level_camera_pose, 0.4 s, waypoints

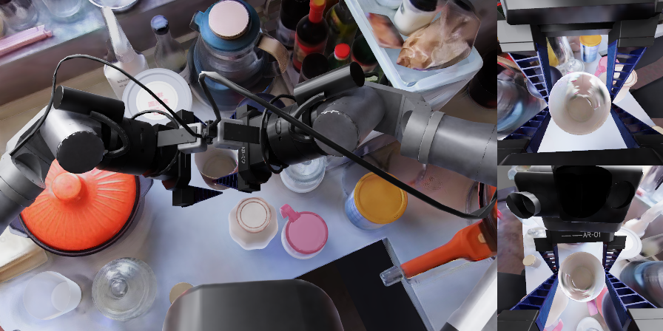R -56 843 246, -75 66 -2, -3 0 100, 80. L -57 880 245, 77 64 3, 3 0 -100, 103. Camera 1060, 0 96 27, 100 0 0
R486711312425566498497500600080 L486720311577564503503500400103

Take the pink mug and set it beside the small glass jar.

R486711311425566498497500600063 L486720311577564502503500400063
